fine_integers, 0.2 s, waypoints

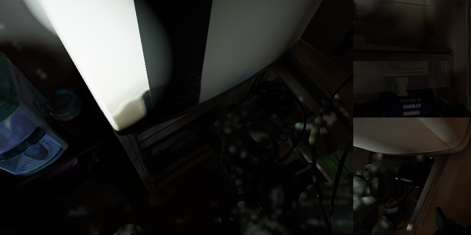R 276 -456 499, -14 64 -75, 42 -65 -63, 89. L 315 -434 299, 33 -93 -18, 94 33 1, 66. Camera 16 62 906, 46 -16 -87, -33 -95 0
27628,-45606,49865,-23514,-5880,-303,8908,31542,-43369,29944,10694,14947,-8810,6598

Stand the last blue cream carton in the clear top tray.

27630,-45606,49870,-23531,-5866,-295,8920,29496,-42169,31600,11204,14670,-9420,2639
